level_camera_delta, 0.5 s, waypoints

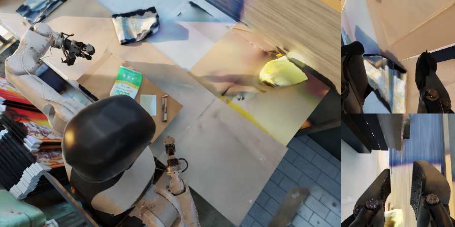R -11 1091 167, -18 1 98, -1 -100 1, 21. L -449 1016 635, 82 55 -13, -57 79 -22, 48. Camera 1198, 0 96 27, 100 0 0

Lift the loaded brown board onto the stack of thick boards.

R514492490501500500501 L500488504501501499499
